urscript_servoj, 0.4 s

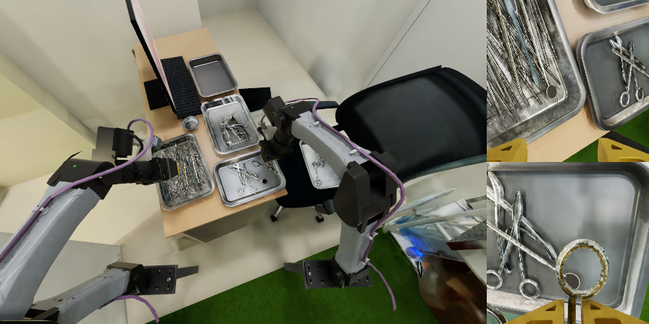R joints 23 120 103 -69 -13 5, 373 -111 109, -3 23 -97, 31 -92 -23, 5. L joints -8 75 63 -50 21 -19, 299 205 188, 38 -42 -83, 0 -89 45, 36. Camera 48 -9 736, 45 -2 -89, -3 -100 0
servoj([0.4057, 2.1018, 1.8036, -1.2040, -0.2206, 0.0907]) # right
rq_move(241) # right
servoj([-0.1452, 1.3123, 1.0910, -0.8658, 0.3681, -0.3263]) # left
rq_move(155) # left

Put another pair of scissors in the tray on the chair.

servoj([0.2646, 2.0217, 1.7326, -1.1747, -0.2351, -0.1367]) # right
rq_move(253) # right
rq_move(157) # left
